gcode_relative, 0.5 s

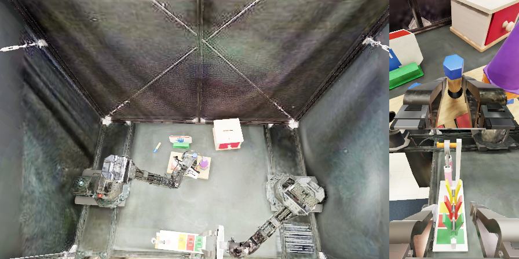R -249 -18 152, 6 86 -51, 100 -7 0, 46. L 167 24 65, 77 -43 -47, -50 -86 -2, 21. Camera -231 -4 1239, 44 2 -90, 3 -100 -1

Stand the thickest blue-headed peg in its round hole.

T2 G91 G1 X-0.2 Y0.1 Z-0.4 A0.0 B0.0 C0.0 S0.0
